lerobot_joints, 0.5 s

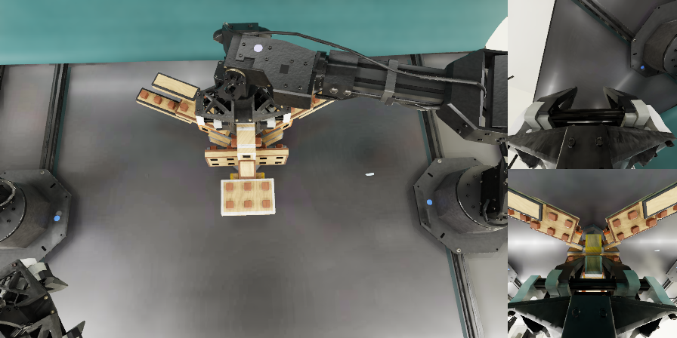R joints -16 26 -19 -1 83 74, 135 -7 144, 2 -1 -100, 0 -100 1, 30. L joints -43 -17 35 0 74 106, -166 281 149, 2 2 -100, 86 52 3, 60. Camera -120 -7 704, 29 -2 -96, -3 -100 1
{"right_j1.pos": -16.2, "right_j2.pos": 25.6, "right_j3.pos": -18.6, "right_j4.pos": -1.2, "right_j5.pos": 83.5, "right_j6.pos": 74.2, "right_grip.pos": 50, "left_j1.pos": -42.9, "left_j2.pos": -17.0, "left_j3.pos": 35.1, "left_j4.pos": 0.4, "left_j5.pos": 73.5, "left_j6.pos": 106.1, "left_grip.pos": 99}

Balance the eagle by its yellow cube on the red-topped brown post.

{"right_j1.pos": -16.3, "right_j2.pos": 25.4, "right_j3.pos": -18.9, "right_j4.pos": -1.1, "right_j5.pos": 83.1, "right_j6.pos": 74.2, "right_grip.pos": 0, "left_j1.pos": -42.9, "left_j2.pos": -17.0, "left_j3.pos": 35.1, "left_j4.pos": 0.4, "left_j5.pos": 73.5, "left_j6.pos": 106.1, "left_grip.pos": 99}
